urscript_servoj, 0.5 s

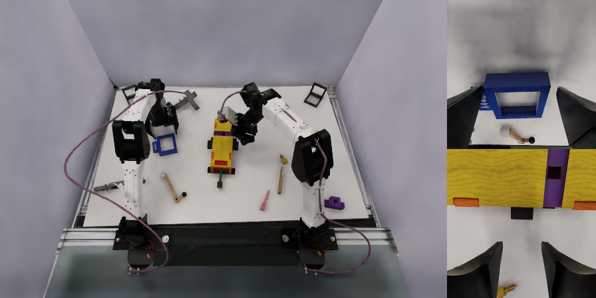R joints 27 119 107 -64 -24 -60, 376 -73 118, 3 46 -89, 100 -2 2, 49. L joints -3 143 129 -74 1 -17, 456 269 33, 4 -2 -100, 25 -97 3, 93. Camera -184 -1 961, 51 1 -86, 0 -100 -1
servoj([0.4696, 2.0719, 1.8642, -1.1173, -0.4131, -1.0455]) # right
rq_move(122) # right
servoj([-0.0586, 2.4887, 2.2504, -1.2950, 0.0208, -0.3027]) # left
rq_move(2) # left

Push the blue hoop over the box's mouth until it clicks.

servoj([-0.0575, 2.5028, 2.3174, -1.3889, 0.0098, -0.3081]) # left
rq_move(1) # left
